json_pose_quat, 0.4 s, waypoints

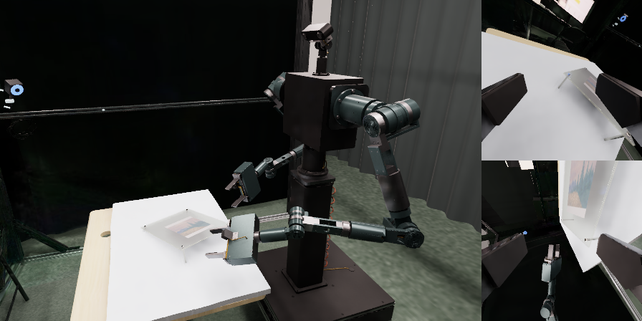R 417 -14 146, 80 53 -27, -30 -2 -95, 80. L 572 263 131, 78 -55 -32, -37 -80 47, 80. Base. Camera 768 1120 738, -30 -89 -34, -95 32 0
{"right": {"position": [0.417, -0.014, 0.146], "rotation": [0.554, -0.670, 0.430, -0.245], "gripper": 0.080}, "left": {"position": [0.572, 0.263, 0.131], "rotation": [0.313, 0.810, -0.040, 0.494], "gripper": 0.080}, "base": [0.000, 0.000, 0.000]}

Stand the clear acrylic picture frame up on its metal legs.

{"right": {"position": [0.417, -0.013, 0.146], "rotation": [0.554, -0.669, 0.430, -0.244]}, "left": {"position": [0.572, 0.262, 0.131], "rotation": [0.310, 0.811, -0.042, 0.493]}, "base": [0.019, 0.000, 0.000]}
